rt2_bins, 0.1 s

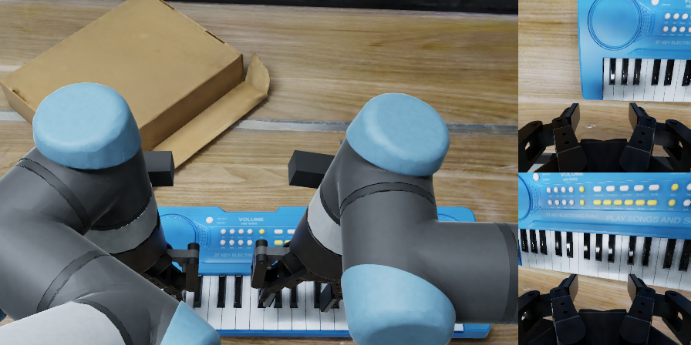R 447 -47 86, -1 24 -97, 7 -97 -24, 57. L 436 120 92, 0 -3 -100, 6 -100 3, 57. Camera 86 -22 794, 60 3 -80, 5 -100 0

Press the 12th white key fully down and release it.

0 128 128 128 128 128 128 83 128 128 128 128 128 128 82
